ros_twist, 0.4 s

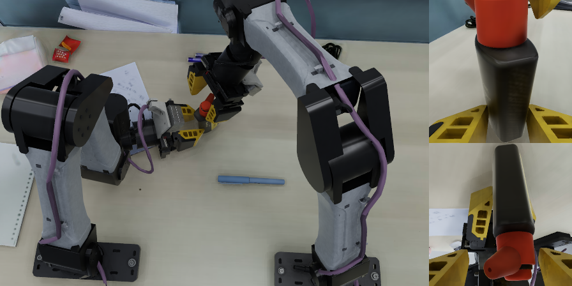R 304 22 107, -33 48 -82, -85 -53 3, 57. L 287 37 31, 30 -94 -18, -95 -31 1, 30. Camera 14 -15 796, 29 2 -96, 5 -100 0

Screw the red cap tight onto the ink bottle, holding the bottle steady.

right_twist: {linear: {x: 0.002, y: -0.009, z: 0.023}, angular: {x: -0.13, y: -0.08, z: 0.00}}
right_gripper: {position: 0.058}
left_twist: {linear: {x: 0.000, y: 0.000, z: 0.000}, angular: {x: 0.00, y: 0.00, z: 0.00}}
left_gripper: {position: 0.023}
